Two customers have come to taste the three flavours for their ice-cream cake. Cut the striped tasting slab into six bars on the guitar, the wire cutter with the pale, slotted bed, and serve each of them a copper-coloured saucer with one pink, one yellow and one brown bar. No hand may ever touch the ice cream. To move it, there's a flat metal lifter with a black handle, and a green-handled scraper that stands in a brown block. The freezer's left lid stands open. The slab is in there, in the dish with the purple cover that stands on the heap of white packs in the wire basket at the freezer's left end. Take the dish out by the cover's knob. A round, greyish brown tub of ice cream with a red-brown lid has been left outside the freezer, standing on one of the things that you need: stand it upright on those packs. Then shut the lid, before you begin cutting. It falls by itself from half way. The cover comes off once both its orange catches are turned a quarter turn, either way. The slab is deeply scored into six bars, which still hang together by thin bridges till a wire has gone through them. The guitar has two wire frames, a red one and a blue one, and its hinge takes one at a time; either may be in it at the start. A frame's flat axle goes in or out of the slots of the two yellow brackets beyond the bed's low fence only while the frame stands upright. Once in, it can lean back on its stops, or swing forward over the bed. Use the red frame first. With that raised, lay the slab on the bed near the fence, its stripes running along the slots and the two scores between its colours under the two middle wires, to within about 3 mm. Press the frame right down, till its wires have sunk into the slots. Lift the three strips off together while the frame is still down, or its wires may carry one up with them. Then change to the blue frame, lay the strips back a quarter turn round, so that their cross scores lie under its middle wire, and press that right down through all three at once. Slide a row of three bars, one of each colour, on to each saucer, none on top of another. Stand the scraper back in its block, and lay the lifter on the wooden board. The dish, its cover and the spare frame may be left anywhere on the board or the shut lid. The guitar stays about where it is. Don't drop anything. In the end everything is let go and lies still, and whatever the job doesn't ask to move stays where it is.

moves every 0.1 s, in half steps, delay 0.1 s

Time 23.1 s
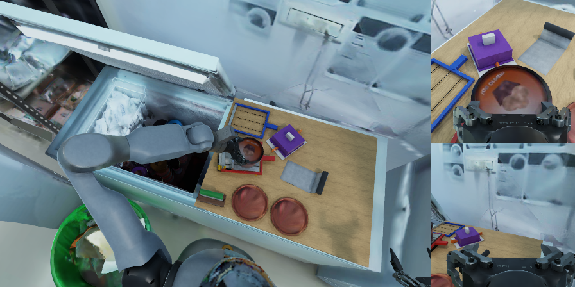C566 R644692257500526597600498501103e585710127 L540739349566574512519499402091e420638304

L506460503
L506480505
L504492504
L504492504
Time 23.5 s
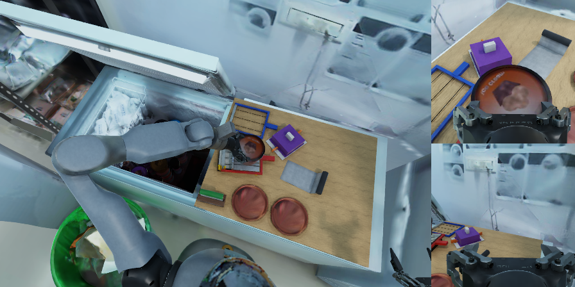C566 R644692257500526597600498501103e585710127 L541733349566574512519499402091e419636302

L504492504
L504492504
L504492504
L502494502
L502496502
hold
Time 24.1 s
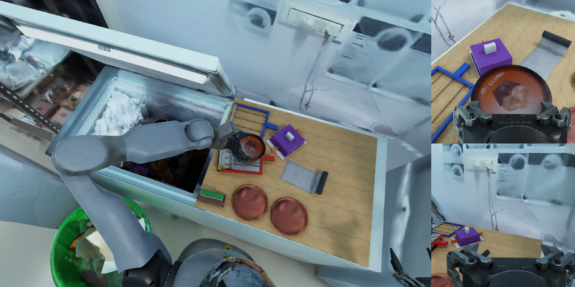C566 R644692257500526597600498501103e585710127 L541733349566574512519499402091e418636302

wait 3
L473496512500490498490
L446494523500480498490
L430496530500474502490
L436494525498476502490
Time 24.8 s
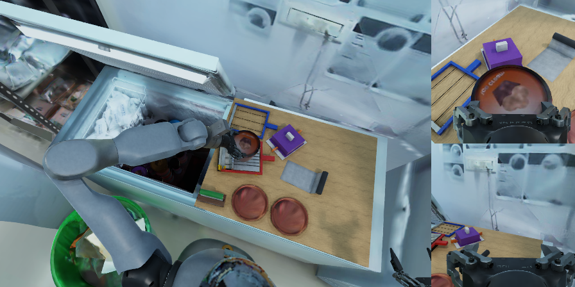C566 R644692257500526597600498501103e585710127 L534731353566573519529499404091e413637299

L438492529500476500490
L439494533500476500490
L438498531500476500490
L439496533500476500490
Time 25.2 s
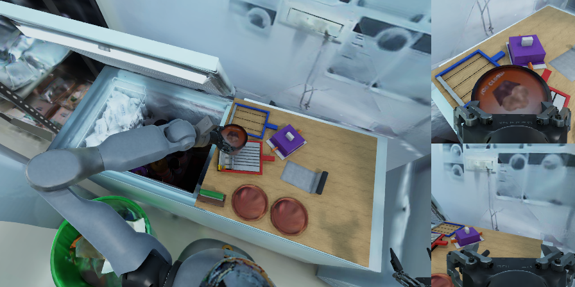C566 R644692257500526597600498501103e585710127 L521729361561573531546499411091e404639293

L439498533498476502490e480496474
L439498535500476502490e486490475
L437502535502476502490
L436506531500476500490
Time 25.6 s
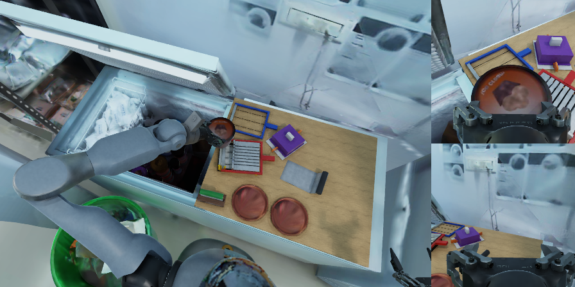C566 R644692257500526597600498501103e585710127 L508729368554573541561499421091e399640288

L436510529498476500490
L436510529500476500490e486500481
L436514529500474500490e489498483
L436516527500474502490
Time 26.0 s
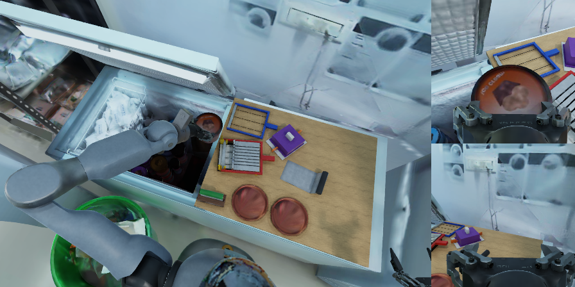C566 R644692257500526597600498501103e585710127 L495730375546573550575498433091e395642284

L436520523500476502490
L436522521500476500490
L435526519500476500490
L437526519500478502490e489510493
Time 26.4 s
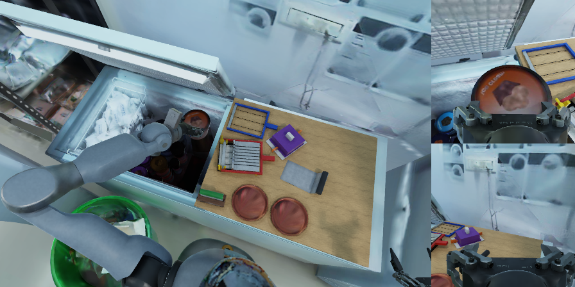C566 R644692257500526597600498501103e585710127 L481734381536573558586499449091e392645281

L437528517500478500490e491510493
L435526519500478500490
L433530520500476502490
L433528520500478502490
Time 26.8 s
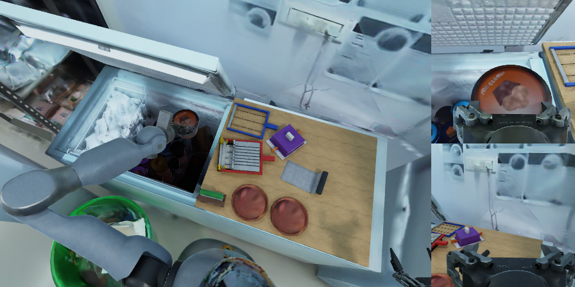C566 R644692257500526597600498501103e585710127 L468739385526573563593499464091e389648280

L433532516498478500490
L431532518500478500490
L433530520500480502490e486532495
L431532516498480502490e488532497
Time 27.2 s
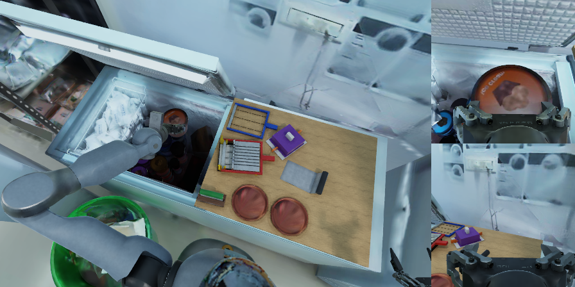C566 R644692257500526597600498501103e585710127 L455745389516573567598498479091e387651279

L433526518500480502490
L431526520500480502490
L429530516498480502490
L427526518500480502490
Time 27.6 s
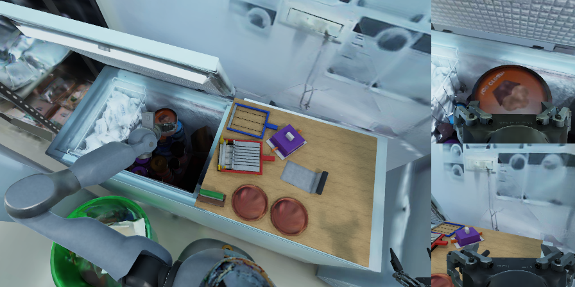C566 R644692257500526597600498501103e585710127 L442750393506573568600499493091e386656279

L429524518500480502490
L429524518498480500490
L429520518500480500490e494522500
L428514522500482502490e494522500
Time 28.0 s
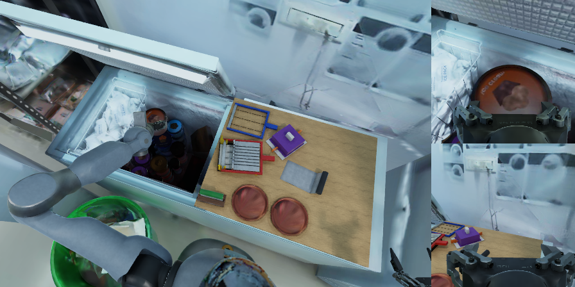C566 R644692257500526597600498501103e585710127 L428755397496573568600498508091e385658279

L427516520500482502490
L427512520500482502490
L427514518500482502490
L425510520500482502490
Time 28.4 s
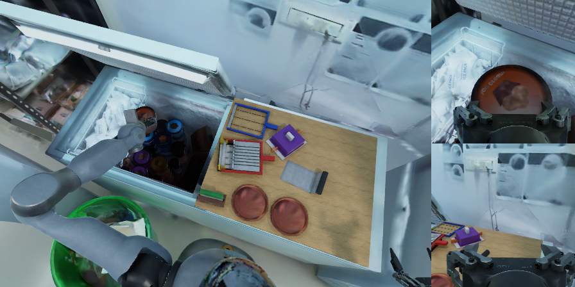C566 R644692257500526597600498501103e585710127 L413758401487573567598498521091e385661280

L425508520500482502490
L425506520500482502490
L427506518500482502490
L427506518500482502490
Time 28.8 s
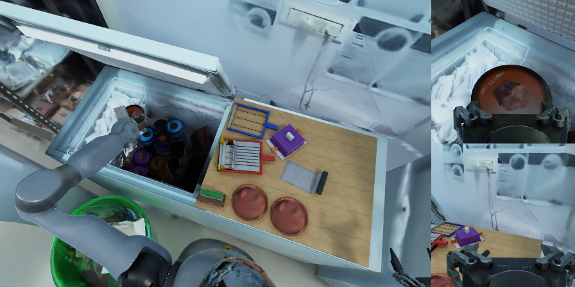C566 R644692257500526597600498501103e585710127 L399760404478573564594498534091e386661282

L427506514500484502490e503512510
L425504514500484502490e503514508
L423508510498482502490
L422508508498482504490
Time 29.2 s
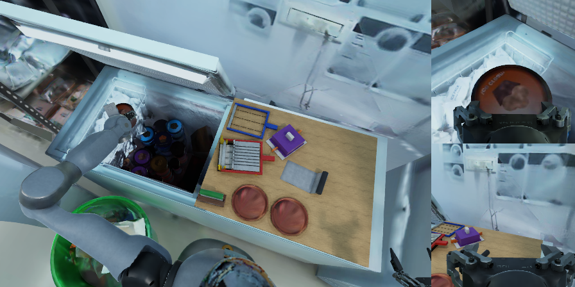C566 R644692257500526597600498501103e585710127 L384761407471574561589498546091e387662284

L422510506500482504490
L422512504500480502490
L424518500500480502490
L428518500500482502490
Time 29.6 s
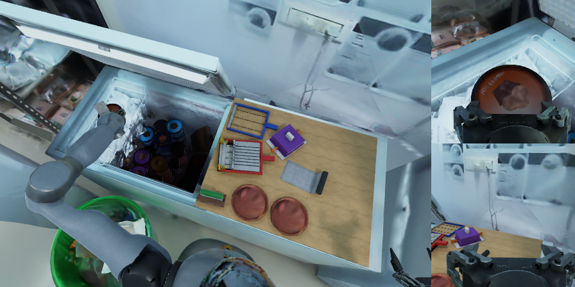C566 R644692257500526597600498501103e585710127 L369764408462573556582498558091e389663288

L431528492498482502490e505524516
L433534488498480502490e505530516
L442548483498480502490
L446554480498480504490
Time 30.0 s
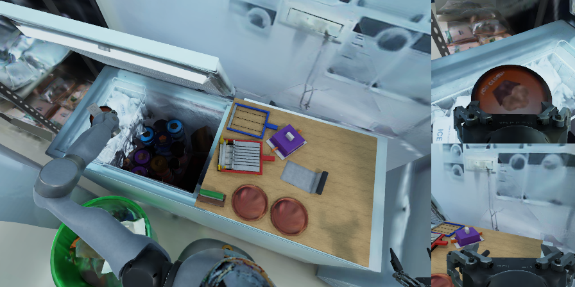C566 R644692257500526597600498501103e585710127 L357770407455574550572498569091e391667292

L464560483498484502490
L472564482500486502490e510546519
L481564484498488504490e507552513
L485564483498488502490
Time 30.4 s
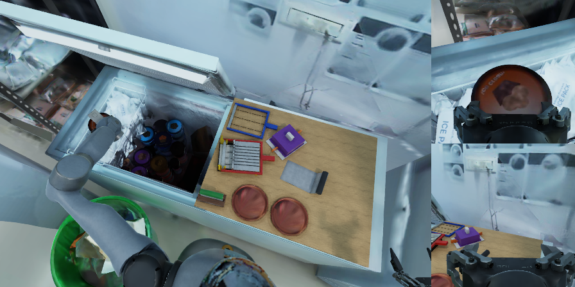C566 R644692257500526597600498501103e585710127 L351782404449573545564498577091e395674297

L491552491498494502490
L494538497
L494534497e500534500
L494534497e498538496
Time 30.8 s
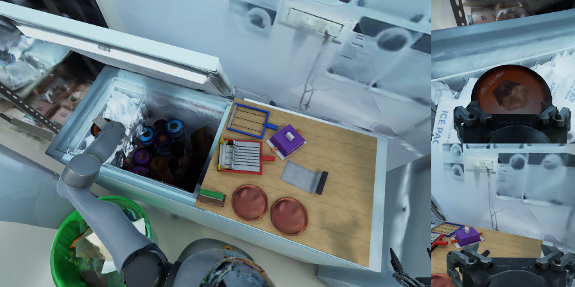C566 R644692257500526597600498501103e585710127 L350792403447573542561499579091e397680300

L493524493498498500514
L492508495498500502512
L498500500500500500510
L502506496
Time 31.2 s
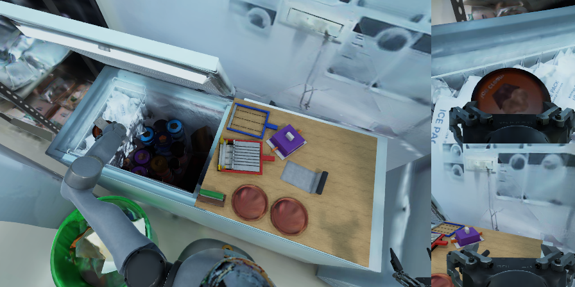C566 R644692257500526597600498501103e585710127 L349795403446573542560498580100e397684300

L500506496
L500506494
L500506494
L522480478
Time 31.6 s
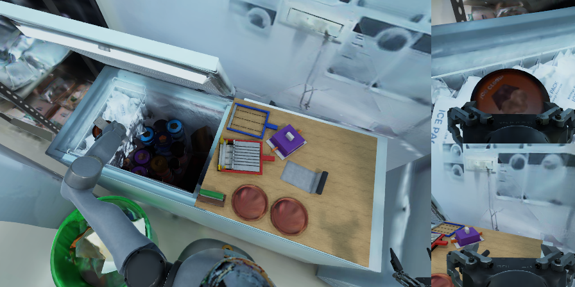C566 R644692257500526597600498501103e585710127 L349794403446573542560498580101e396684299

L543452462
L561444459
L569448460496506498500
L546474474
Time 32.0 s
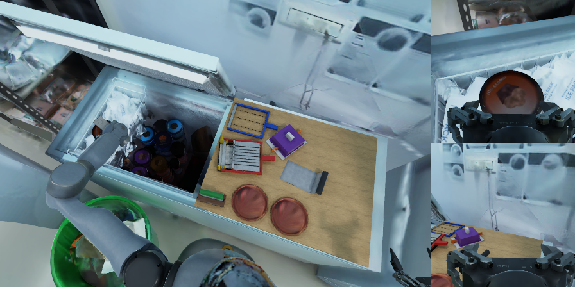C566 R644692257500526597600498501103e585710127 L355783397445572542559499580101e390678292

L523500490e491506487
L503510492e496508494
L499512490
L499508490
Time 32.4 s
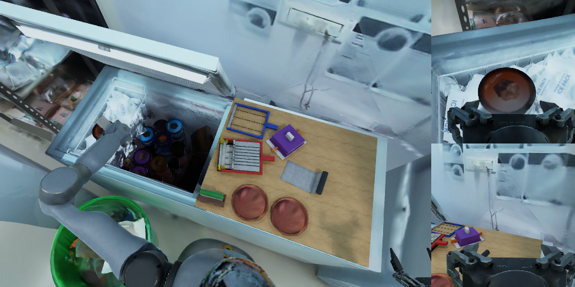C566 R644692257500526597600498501103e585710127 L359780396446573543561498579101e387678288

L501508492
L501508492
L501508492
L501508494
L501508494
L501508492
L501508492
L501508494
L501508494
L501508492
R500500502e504500502 L501508492
R497500512500496502500e514496503 L501508492
R494498527500492504500e531492507 L501508492
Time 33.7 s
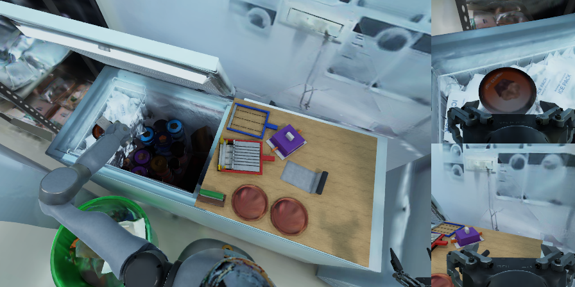C566 R644692258499526597600498501103e586710128 L359781395446573543561498580101e387678288

R493498539500488506500e545490514 L501508494
R490500549501484508500e556486519 L500506494
R485500559501482510500e568482526 L500504496
R482500570501478512500e577476534 L500504496
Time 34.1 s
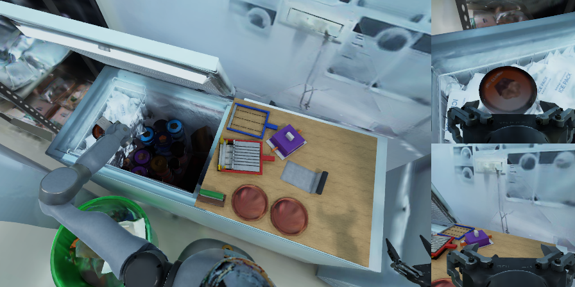C566 R641691266488526596599503511103e596707131 L359781395446573542561499579101e387678288

R476504578499476512500e586470543 L500504496
R473508585495476514500e591464553 L500504496
R467510591493474515500e594458564
R462514598491474513500e595452576
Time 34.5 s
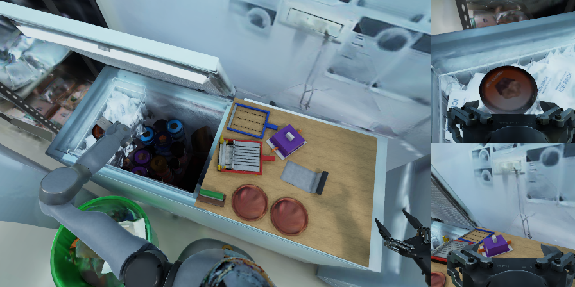C566 R635692283469525592595513529103e614700141 L359781395446573542561499579101e387678288

R458520600487474511500e592446587
R452526602485474511500e588438597
R450530602481476510500e579432608
R448538601478478506500e570426617
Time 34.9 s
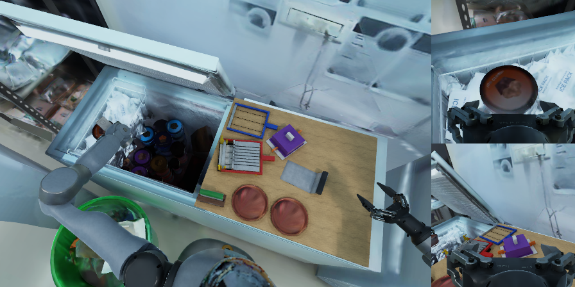C566 R624696304449530581586525545103e632688160 L359781394446573542561499579101e387678288

R446542599478480504500e556420624
R446552595474482500500e543418631
R448556593474484496500e530416638
R453550588475486490500e511412638
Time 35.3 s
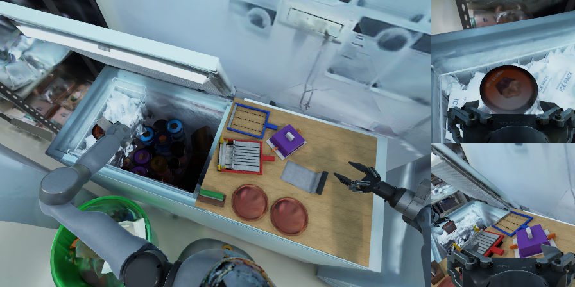C566 R611705324437541566578535552103e643672186 L359781394446573542561499579101e387678288

R457552584477488488500e496414639
R460552580477490484500e481416636
R468550577478492480500e465418633
R472542575482494477500e452422626
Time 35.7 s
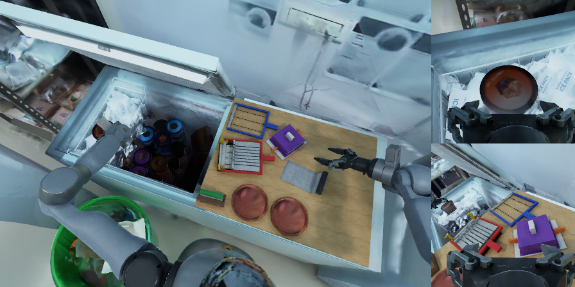C566 R601716341436557551576538553103e641655214 L359781394446573542561499579101e387678288

R480536572486496475500e440428617
R482528570488496473500e431434610
R486520567492496471500e422442601
R485512565494496472500e417448591
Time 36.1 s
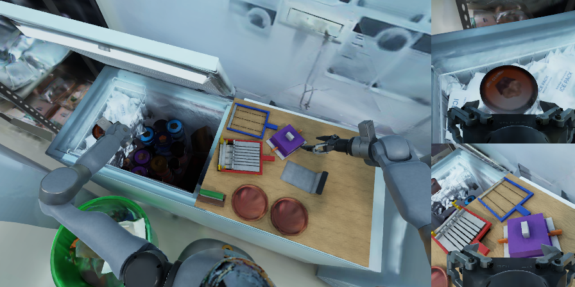C566 R594724356446573542580530552103e629640238 L359781394446573542561499579101e387678288

R485504563496496472500e414456581
R487496561500496472500e415462569
R485490557502496474500e418468557
R486488551502496478500e424474549
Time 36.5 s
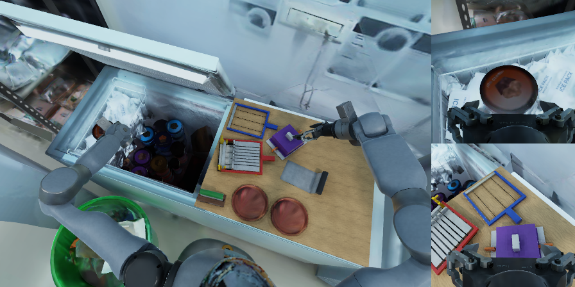C566 R590725368459583538583515554103e612631255 L359781394446573542561499579101e387678288

R484486546502496480500e431480540
R487484539502496482500e442484531
R487484531503498486500e454488522
R492488523503498490500e467492515
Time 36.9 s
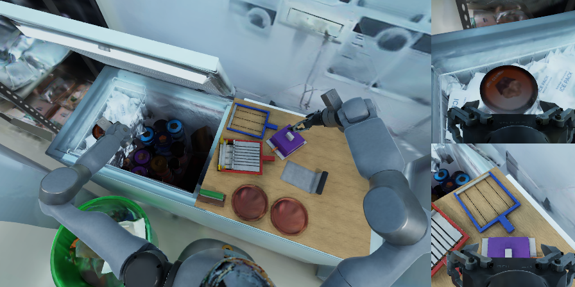C566 R586723377470587538582504557103e599628263 L359781394446573542561499579101e387678288

R497492512501498494500e481494508
R500496506e492498503
R502498504
R500498502
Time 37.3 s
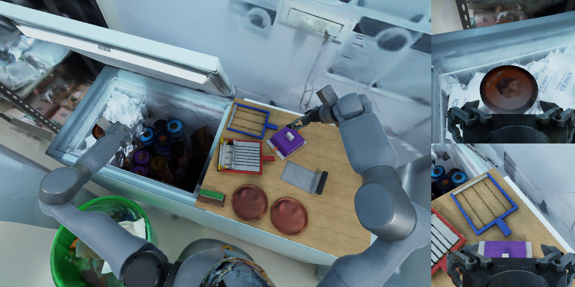C566 R585722379473588539582500558103e595627265 L359781394446573542561499579101e387678288

hold
hold
hold
R508514501500500500483 L506470503497502514495
R514526503500500500483 L511440507494504527495
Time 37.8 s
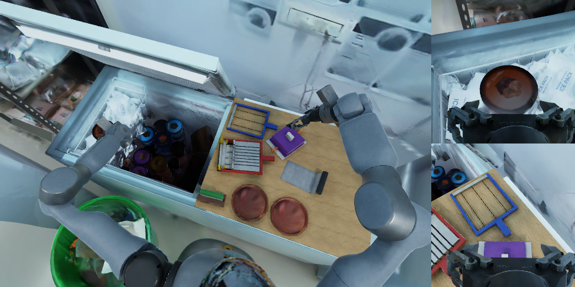C566 R585722379473588539582500558101e595627265 L359781394444572541561502579101e388678288

R516526501500500500487 L523444516498506520500
R520526502500502500479 L517446517496506522493
R525530506500502500482 L507438513493506533494
R526538504500500500470e525530508 L510430525493508535490
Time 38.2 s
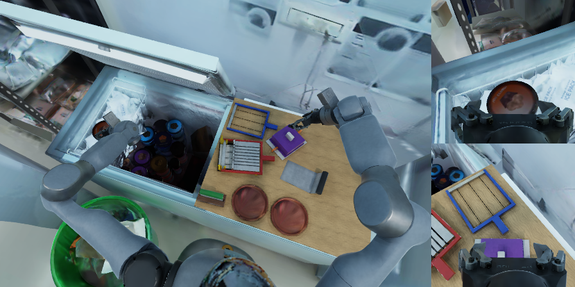C566 R588727380473588539582500558077e596630266 L360769395432562540562518577094e390676291

R526538502500500500479e527532506 L504436524491508535493
R522534504500500502470 L494436523489508535490
R521534506500500502479 L490434521489508535493
R523536506500500500470 L484432519489506537489
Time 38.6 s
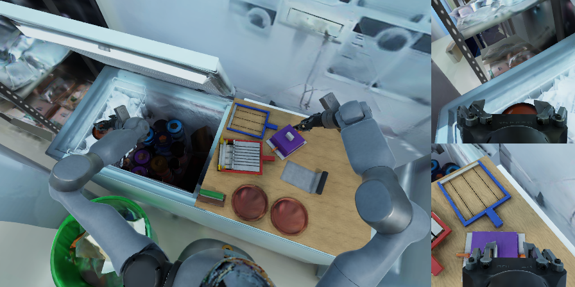C566 R593735380472588538582501558042e600636268 L360755400421545541559540570082e395673298

R526536504500500500479 L483434517487506535492
R526536502500500500478 L483430515487506535489
R528536502500500500487 L481424512487506535493
R516522503500500500494 L489456509494504519500
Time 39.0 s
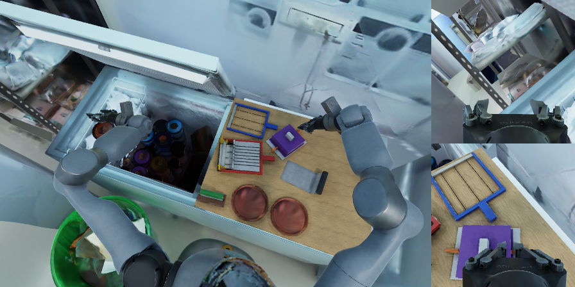C566 R597742381472588538581501558009e602641270 L357741402413527541548562562070e399671301

R516522503500502500495e518522500 L488456505493504517493
R518526504e520526500 L484436503486506527493
R514524501 L490450503492504519495
R514522501 L492452501491504517493
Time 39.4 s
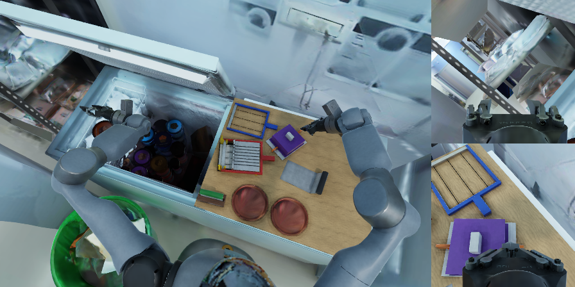C566 R601747381472588538582501558000e605646271 L354731403411516543539573555062e399668301

R516522505 L488436499486504525494
R516524501 L490448499490504521500e500476496
R514524501 L494448497490504519492
R516526503502500500500 L494434495486506523493
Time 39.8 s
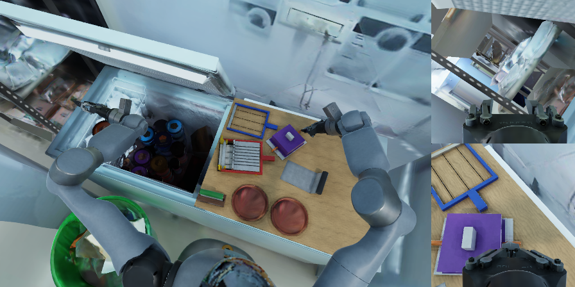C566 R603751382472588538582501558000e605649272 L352720403410505544528583547055e398665299

R516526501 L494442497490504519495
R512528499 L491446493489504517492
R506528501e514524499 L493432493486504521493e499456482
R504528500e514524499 L493442491488502519500e507450489
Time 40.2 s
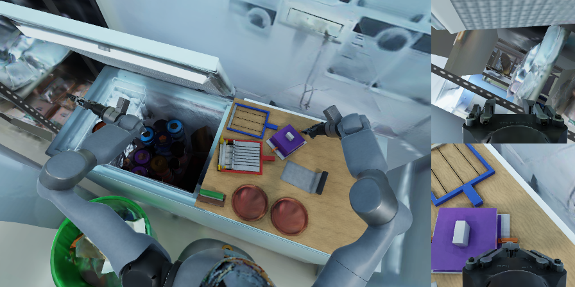C566 R605757382472588539581500558000e606653273 L350708401412495547516591538045e396660295

R500522504 L500436494488506519493
R503518508 L495432490484506521494
R501514508 L495442490487504517500e509448485
R497506512 L499442492485504517492e523436490
